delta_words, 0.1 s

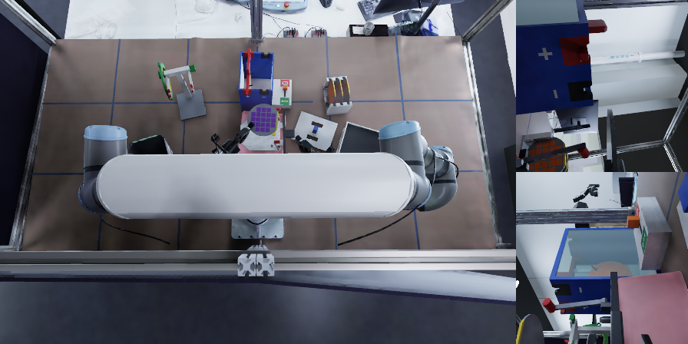R 183 1498 492, -64 0 77, -1 100 0, 43. L -44 1354 511, 65 -12 75, 0 -99 -15, 5. Camera 1607, -1 98 21, 100 1 0

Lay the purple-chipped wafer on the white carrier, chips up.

R close 1 L left 20 down 12 near 1 tipnear 3 ccw 2 tipright 3 close 5
